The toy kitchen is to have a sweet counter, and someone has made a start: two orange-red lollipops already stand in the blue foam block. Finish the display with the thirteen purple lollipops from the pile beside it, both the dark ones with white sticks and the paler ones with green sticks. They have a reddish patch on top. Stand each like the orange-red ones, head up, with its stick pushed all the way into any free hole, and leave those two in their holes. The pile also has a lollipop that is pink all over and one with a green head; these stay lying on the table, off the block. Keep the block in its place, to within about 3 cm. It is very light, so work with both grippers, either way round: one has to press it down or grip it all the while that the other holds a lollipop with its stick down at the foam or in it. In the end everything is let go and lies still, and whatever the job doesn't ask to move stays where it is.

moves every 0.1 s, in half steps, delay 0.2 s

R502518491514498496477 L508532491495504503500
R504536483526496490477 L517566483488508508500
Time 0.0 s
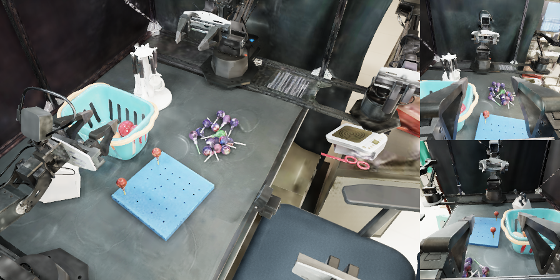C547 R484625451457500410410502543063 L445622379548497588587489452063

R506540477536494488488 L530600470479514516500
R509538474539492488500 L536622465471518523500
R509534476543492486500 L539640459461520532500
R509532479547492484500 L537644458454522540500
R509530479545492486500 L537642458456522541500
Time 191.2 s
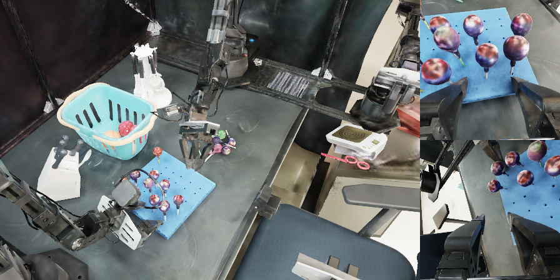C547 R489672385488564424466569563031 L464693365558557559571501429063

R502494554548550438500 L484524492491496508500
R501494552553558442500 L485522490491498508500
R501498552558566455500 L486522491492498506500
R500506554562570466500 L485522493492498506500
R500514560563574480500 L485522490491498508500
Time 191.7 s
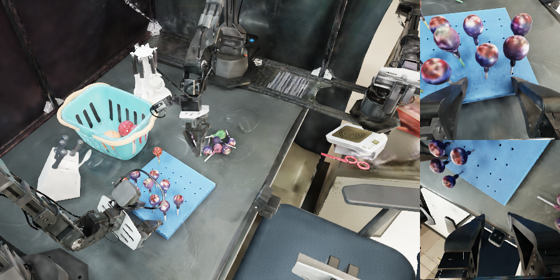C547 R493672398503590456534540585031 L464693365558557559571501429063

R505518563564578488500 L484522492491496508500
R509520567560574500500 L485522490492498506500
R507520570555568509500 L484522492492498506500
R504520568544558516500 L485524490492498506500
R505520563536548516500 L486522491492498506500
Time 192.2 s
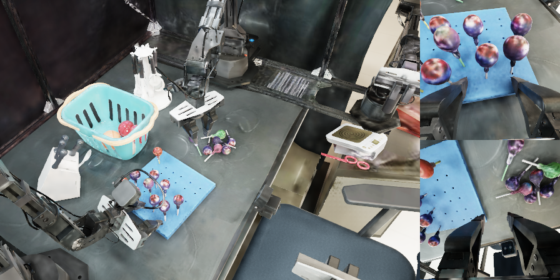C547 R494674414499600500583501555031 L464693365558557558570501429063

R501514540521526512500 L485524490492496506500
R499516523513510506500 L485522490492496506500
R500512510506502502500 L484522492491496508500
R499514507 L484524492491498508500
R499512507 L484524492491498508500
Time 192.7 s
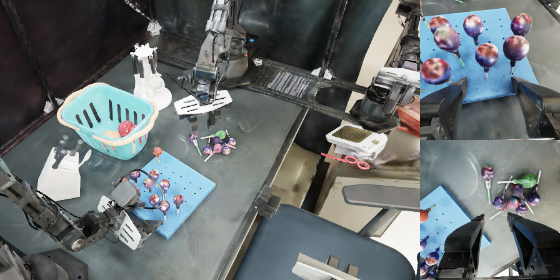C547 R494675421494599514593501536031 L464693365558556559571501429063

R498512506 L486524491492498506500
R499508504 L485524490492498506500
R499508502 L485522490491498508500
R502504501 L484520492491498508500
L484522492491498508500
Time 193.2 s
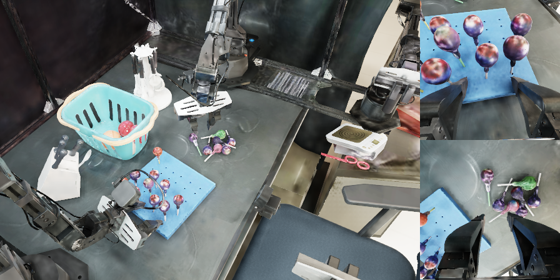C547 R494676421494599515593500536031 L464693365558556559571501429063

L484522492492496506500
L484524492492496506500
L485522490492498506500
L484524492491496508500
L485524493492496506500
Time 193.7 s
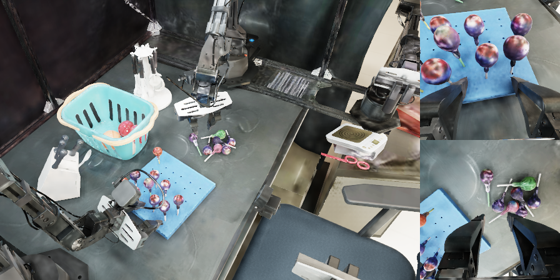C547 R494677421494599516593500536031 L464693365558557559570501429063

R488508527487502494512 L486522491492498506500
R477514551470504489512 L484524492491498508500
R463512560450506488507 L485522493492496506500
R457514558439510489500 L485522490491498508500
R466530542444512498500 L485520490491498508500
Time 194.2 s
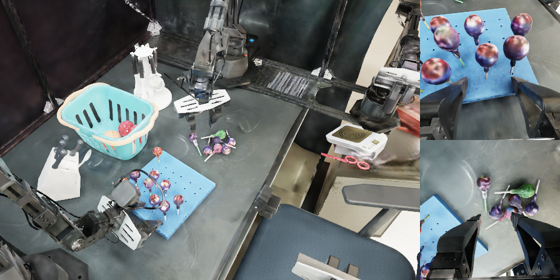C547 R492680428499600502593500536043 L464693365558556559571501429063

R473542527455512504500 L484522492491496508500
R485556506472506506500 L485522493492498506500
R489562491483502504500 L485522493492498506500
R495560488494502501500 L484524492492498506500
R495550488 L485524490492496506500
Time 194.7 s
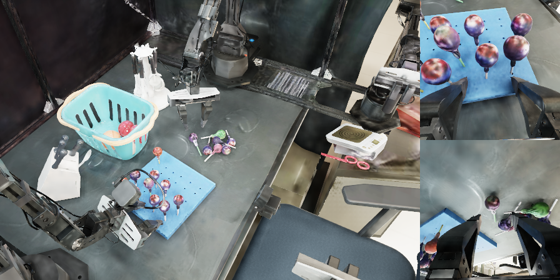C547 R487690433498596473595511530043 L464693365558557558570501429063

R495532493 L485524490492496506500
R497516497 L485522493492496506500
R497506500 L484522492491498508500
R499504502 L484522492491498508500
R497504500 L485522490491498508500
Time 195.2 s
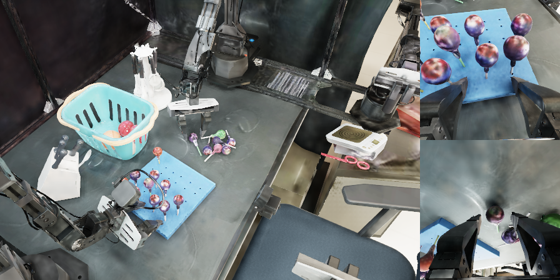C547 R487696432498596472595511529043 L464693365558556559571501429063

R496504502 L485522490492498506500
R499504502 L486522491492498506500
L485524490492498506500
L485524493492498506500
L485524490491498508500
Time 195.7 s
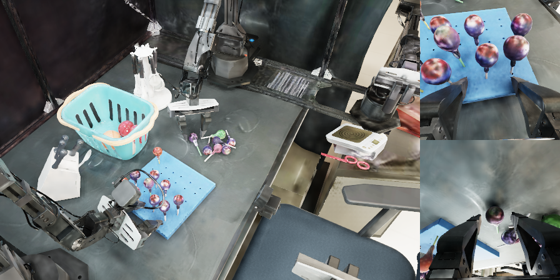C547 R487696432498596472595511529043 L464693365558556559571501429063

L486522491491498508500
L486520491492496506500
L484522492491496508500
L484522492491496508500
L485524490491498508500
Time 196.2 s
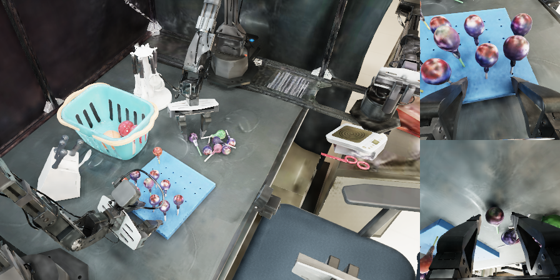C547 R487696432498596472595511529043 L464693365558556559571501429063

L484524492491498508500
L485522493492498506500
R500500500500498500460 L484526492491498508500
R500500500500498500460 L486522491492498506500
R500500500500500500472 L484522492492496506500
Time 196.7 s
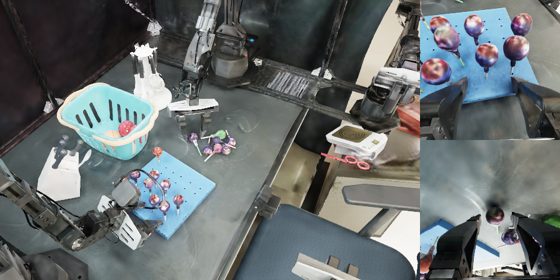C547 R487696432498596472595511530029 L464693365558557559570501429063

R498500499500500500477 L486520491492496506500
R498498499500500500477 L485520490492498506500
R500500500500500500477 L484522492492498506500
R499464504499498502490 L484524492492496506500
R495430509497496503490 L485524490492498506500
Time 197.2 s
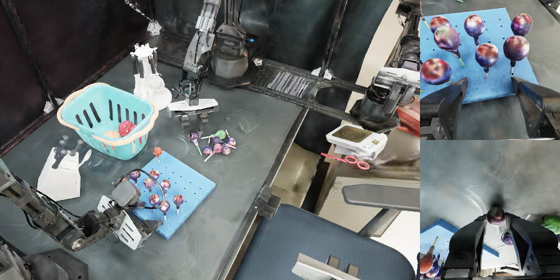C547 R487696432498596472595511530025 L464693365558557559571501429063

R505396494483468520490 L484526492491498508500
R513380475471438538490 L484524492491496508500
R530404457466420547490 L486522491491498508500
R546434450466416547490 L486524491491498508500
R549462444468418551490 L484522492491496508500
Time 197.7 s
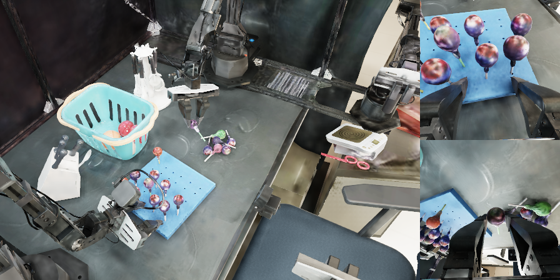C547 R488678430492591459578531554025 L464693365558556559571501429063

R545474442466422555490 L485520493492496506500
R541482441466426560490 L484520492491498508500
R534484440465430565490 L484522492491498508500
R525486438466434570490 L485522493492498506500
R519488436466436576490 L484524492492496506500
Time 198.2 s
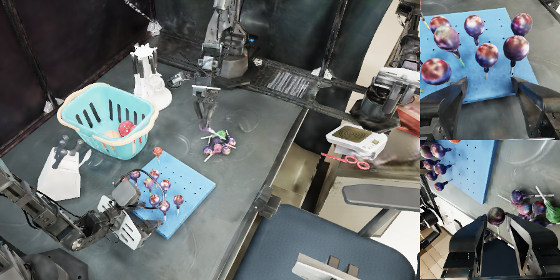C547 R497673418488573433514568572025 L464693365558557558570501429063

R508486434467444581490 L484524492492496506500
R499488432465452583490 L486524491492498506500
R483486432466462586490 L484522492492496506500
R475484430466466589490 L485522490491496508500
R464486424468474590490 L486520491491498508500
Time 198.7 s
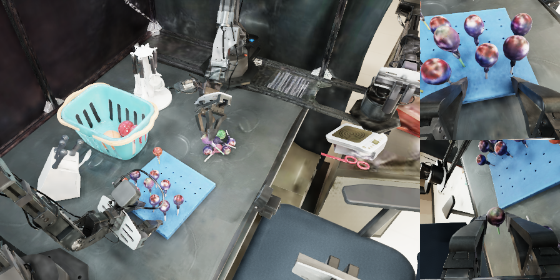C547 R496671404483545412441566546024 L464693365558556559570501429063

R456484415465480590490 L484522492491498508500
R454494411468488580490 L484522492492498506500
R457504410471492570490 L485522490492498506500
R470512423480496543490 L485524490492498506500
R478512438485500524490 L485522493492496506500
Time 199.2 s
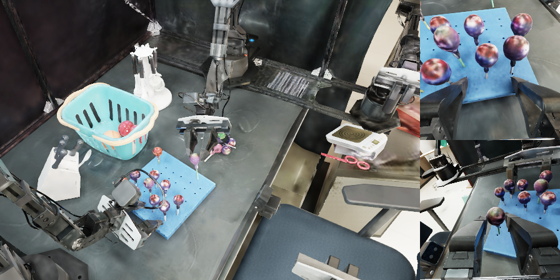C547 R488673387478514403405520524024 L464693365558557559570501429063

R489500463491500511490 L485524490492498506500
R495488481493500505490 L485522493492498506500
R499480489493500502490 L484522492491496508500
R498482493493500502490 L485522490491496508500
R499484492493500502490 L485522490491498508500
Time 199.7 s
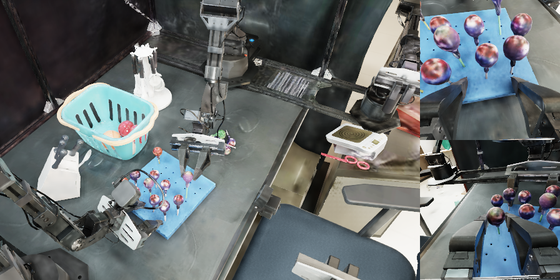C547 R485677380478508403403512523024 L464693365558556559570501429063

R499486492493500502490 L485520493492498506500
R498492496 L484522492492496506500
R500492497 L485522490492498506500
R500488497 L484524492492498506500
R500488497 L485522493492498506500
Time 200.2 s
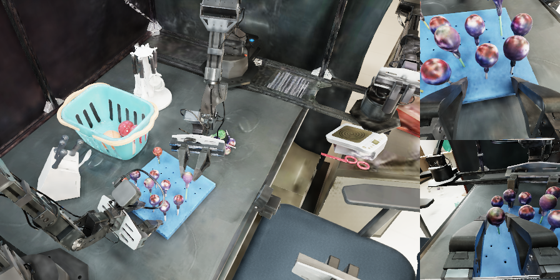C547 R485677379478507403403511523024 L464693365558557559571501429063

R500490497 L485524490492498506500
R500490497 L484522492491496508500
R500494497 L486522491491496508500
R501496498 L484524492491496508500
R501494498 L484522492492498506500
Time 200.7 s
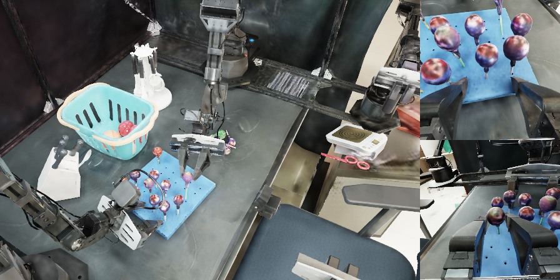C547 R485677379478506403403511523024 L464693365558557559571501429063

R501496498 L486522491492498506500
L485524490492498506500
R501496498 L486524491492498506500
L484524492491496508500
L486522491491498508500
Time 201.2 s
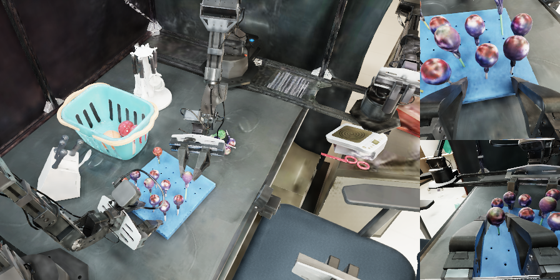C547 R485676379478505403403511523024 L464693365558556559571501429063

L485522493491498508500
L484520492491498508500
L485520490491498508500
L485522490492498506500
L484524492492496506500
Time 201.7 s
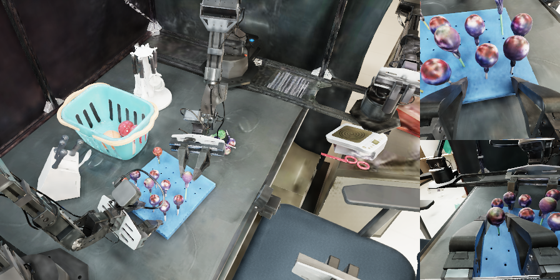C547 R485676379478505403403511523024 L464693365558557558570501429063

L485524493492496506500
L486524491492498506500
L484524492492498506500
L485520493492496506500
L485522490491496508500
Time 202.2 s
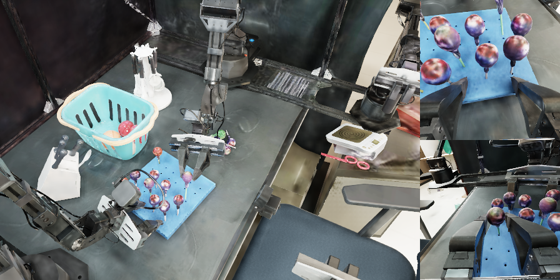C547 R485676379478505403403511523024 L464693365558556559570501429063

L485520490491498508500
L484520492492498506500
L484524492492498506500
L485524490492498506500
L485524490492498506500
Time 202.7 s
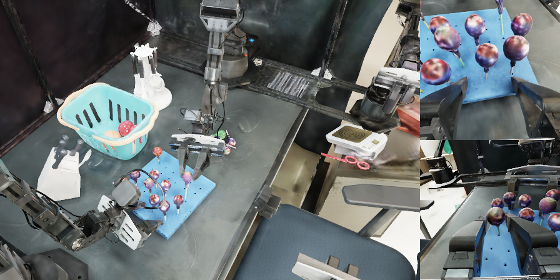C547 R485676379478505403403511523024 L464693365558557559570501429063

L485524490491498508500
L485524490491496508500
L486522491491498508500
R498500499501500498490 L485522493492496506500
R498500496501500496490 L484522492491498508500
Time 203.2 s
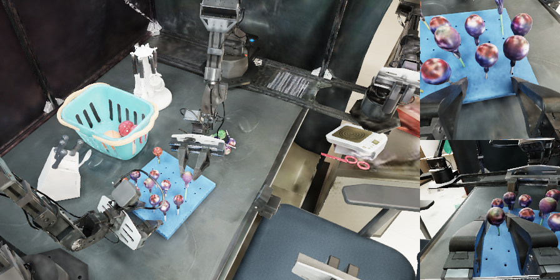C547 R485676379478505403403511523024 L464693365558556559571501429063

R498502496 L484524492491498508500
R498508499 L485522493492498506500
R501510498 L484520492492496506500
R498512499 L485520490492496506500
R498516499 L485522490491498508500
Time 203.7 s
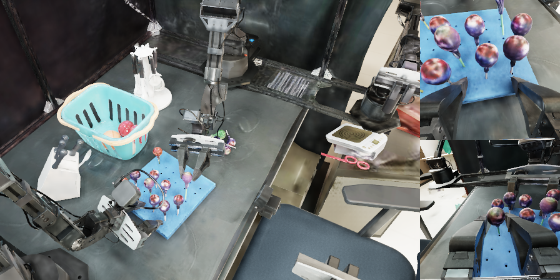C547 R485676378478506403403512523024 L464693365558557559570501429063

R500518500 L484522492491498508500
R502522504 L484524492491498508500
R504520508 L485524493492498506500
R502520507 L484524492492496506500
R499522504507500498490 L484522492492496506500
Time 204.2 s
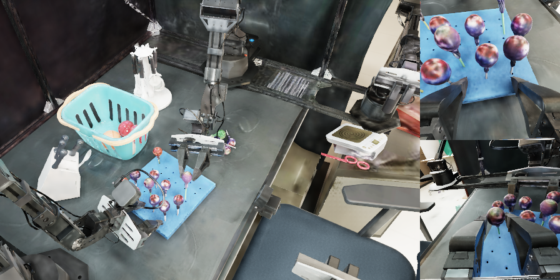C547 R485675378478504403403512523024 L464693365558557558570501429063

R498526499517500496490 L486520491492498506500
R499526492525500492490 L485520493492496506500
R497516482533500491490 L484522492491496508500
R495516475539500491490 L485522490491498508500
R495520478540500492490 L484524492491498508500
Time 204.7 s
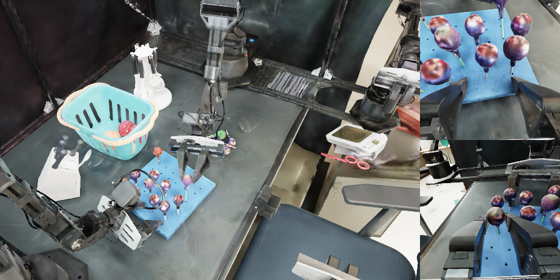C547 R485677377478516404404513524024 L464693365558557559570501429063

R497522482538500492490 L485522493492496506500
R498514490522500495490 L485524490492498506500
R498510496510500498490 L486524491492498506500
R500504500 L484522492492496506500
L486520491492498506500
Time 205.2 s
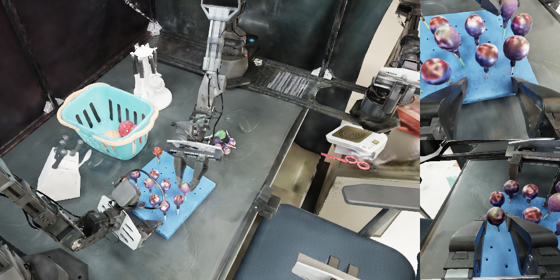C547 R484681373479537410404512527024 L464693365558556559571501429063

L485522490491498508500
R500504500 L485520493491496508500
L485522490491498508500
L484522492492498506500
L484524492492498506500
L484524492492498506500
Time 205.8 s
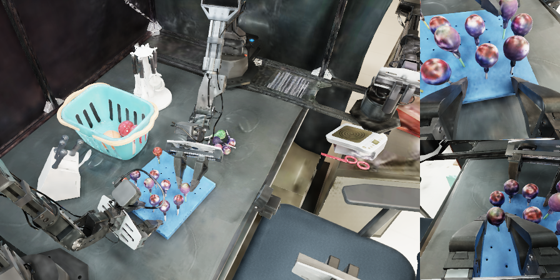C547 R484681373479538410404512527024 L464693365558557559571501429063

L485524490491496508500
L485524490491496508500
L484522492492496506500
L484522492492498506500
L484524492492498506500
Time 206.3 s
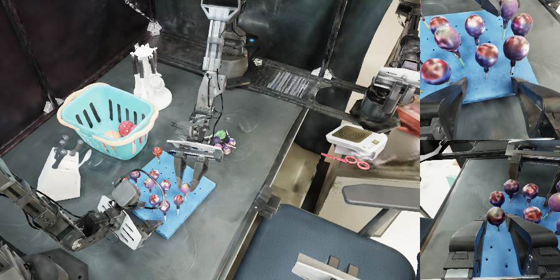C547 R484681373479538410404512527024 L464693365558557559571501429063

R498504499503500500490 L484524492492498506500
R500502497504500498490 L486522491491498508500
R500504497506500499490 L485522490491498508500
R500508500 L486520491491498508500
R500510500 L484522492491496508500
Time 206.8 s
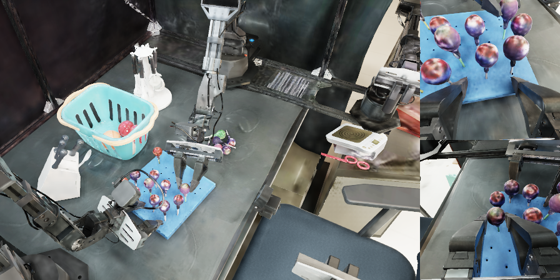C547 R484681373479539410404511527024 L464693365558556559570501429063

R500512500 L484524492492496506500
R500510500 L484522492492496506500
R502512501 L484524492491496508500
R502512501 L484524492491498508500
R499510502 L484524492491498508500
